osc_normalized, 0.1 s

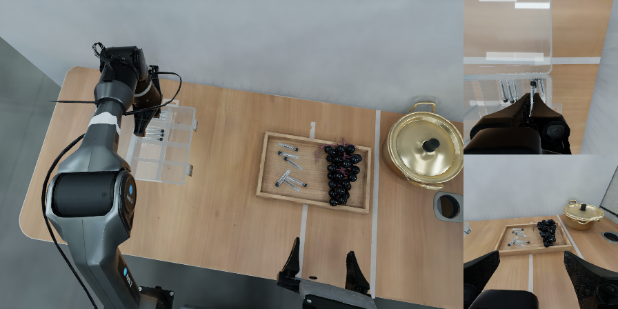R 180 -163 131, 92 -3 -39, -6 -100 -5, 99. L 431 250 45, 1 0 -100, 100 5 1, 7. Camera 165 8 750, 27 5 -96, 18 -98 0

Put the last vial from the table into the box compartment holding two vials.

[0.000, 0.000, 0.000, 0.000, 0.000, 0.000, -1.00, 0.000, -0.001, -0.014, 0.000, 0.000, 0.000, 0.94]
